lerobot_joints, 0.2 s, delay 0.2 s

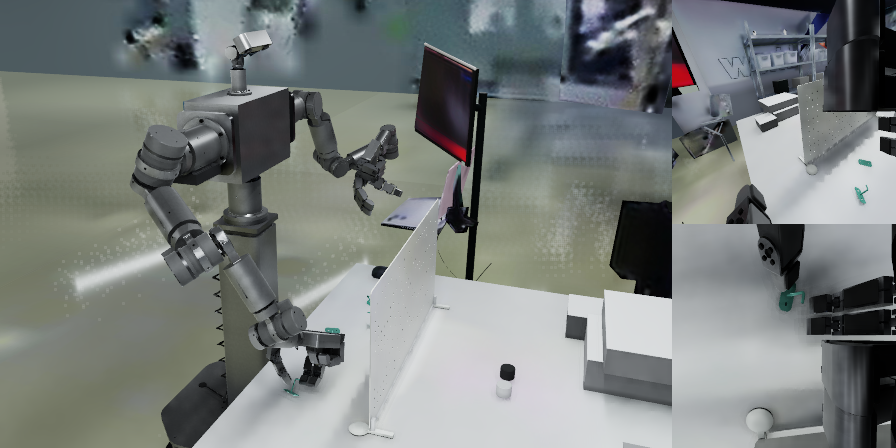R joints 153 -60 -49 45 -145 -57 26, 298 -317 37, -4 -36 -93, -81 -53 24, 40, tips -108 -47 145, -118 -88 145, -95 -105 143, -51 -80 42, -35 -101 42. L joints -92 -60 -142 82 -97 -146 -18, 338 444 340, 92 0 -39, 14 -94 32, 168, tips -105 4 160, -204 187 112, -182 211 113, -47 84 41, -29 104 40. Camera 898 -1679 1015, -32 88 -34, 94 34 0
{"right_j1.pos": 153.2, "right_j2.pos": -60.1, "right_j3.pos": -48.6, "right_j4.pos": 45.4, "right_j5.pos": -144.8, "right_j6.pos": -57.2, "right_j7.pos": 26.2, "right_grip.pos": 25, "right_thumb_x.pos": -107.7, "right_thumb_y.pos": -47.4, "right_thumb_z.pos": 145.2, "right_index_x.pos": -118.3, "right_index_y.pos": -87.6, "right_index_z.pos": 145.2, "right_middle_x.pos": -95.4, "right_middle_y.pos": -105.0, "right_middle_z.pos": 142.8, "right_ring_x.pos": -51.0, "right_ring_y.pos": -79.7, "right_ring_z.pos": 42.3, "right_little_x.pos": -34.6, "right_little_y.pos": -101.2, "right_little_z.pos": 41.9, "left_j1.pos": -92.0, "left_j2.pos": -59.5, "left_j3.pos": -142.4, "left_j4.pos": 81.7, "left_j5.pos": -97.2, "left_j6.pos": -145.6, "left_j7.pos": -17.7, "left_grip.pos": 100, "left_thumb_x.pos": -104.9, "left_thumb_y.pos": 4.0, "left_thumb_z.pos": 160.2, "left_index_x.pos": -204.3, "left_index_y.pos": 186.7, "left_index_z.pos": 112.2, "left_middle_x.pos": -181.9, "left_middle_y.pos": 211.4, "left_middle_z.pos": 112.6, "left_ring_x.pos": -46.6, "left_ring_y.pos": 83.5, "left_ring_z.pos": 41.0, "left_little_x.pos": -28.8, "left_little_y.pos": 103.8, "left_little_z.pos": 39.8}

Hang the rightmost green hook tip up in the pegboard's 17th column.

{"right_j1.pos": 152.3, "right_j2.pos": -61.3, "right_j3.pos": -48.9, "right_j4.pos": 42.7, "right_j5.pos": -145.1, "right_j6.pos": -58.6, "right_j7.pos": 27.1, "right_grip.pos": 24, "right_thumb_x.pos": -108.3, "right_thumb_y.pos": -47.9, "right_thumb_z.pos": 144.8, "right_index_x.pos": -117.7, "right_index_y.pos": -87.1, "right_index_z.pos": 145.0, "right_middle_x.pos": -95.3, "right_middle_y.pos": -104.7, "right_middle_z.pos": 142.4, "right_ring_x.pos": -51.2, "right_ring_y.pos": -79.8, "right_ring_z.pos": 41.9, "right_little_x.pos": -34.8, "right_little_y.pos": -101.3, "right_little_z.pos": 41.4, "left_j1.pos": -92.0, "left_j2.pos": -59.5, "left_j3.pos": -142.4, "left_j4.pos": 81.7, "left_j5.pos": -97.2, "left_j6.pos": -145.6, "left_j7.pos": -17.7, "left_grip.pos": 100, "left_thumb_x.pos": -104.9, "left_thumb_y.pos": 4.3, "left_thumb_z.pos": 160.1, "left_index_x.pos": -204.1, "left_index_y.pos": 186.5, "left_index_z.pos": 112.4, "left_middle_x.pos": -181.7, "left_middle_y.pos": 211.2, "left_middle_z.pos": 112.9, "left_ring_x.pos": -46.8, "left_ring_y.pos": 83.7, "left_ring_z.pos": 40.2, "left_little_x.pos": -29.0, "left_little_y.pos": 103.9, "left_little_z.pos": 39.2}
